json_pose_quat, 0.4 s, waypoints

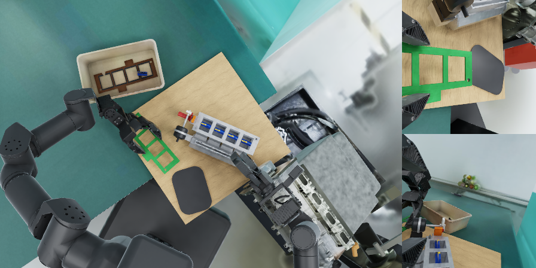R 413 -60 264, 33 92 -23, 17 -30 -94, 100. L 285 207 72, -18 -73 -66, -94 33 -11, 78. Camera 356 33 1532, 4 3 -100, 50 -87 0
{"right": {"position": [0.413, -0.060, 0.264], "rotation": [0.592, -0.784, 0.032, -0.185], "gripper": 0.100}, "left": {"position": [0.285, 0.207, 0.072], "rotation": [0.304, 0.507, -0.757, 0.278], "gripper": 0.078}}

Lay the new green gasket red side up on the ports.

{"left": {"position": [0.270, 0.185, 0.112], "rotation": [0.239, 0.420, -0.790, 0.377], "gripper": 0.067}}
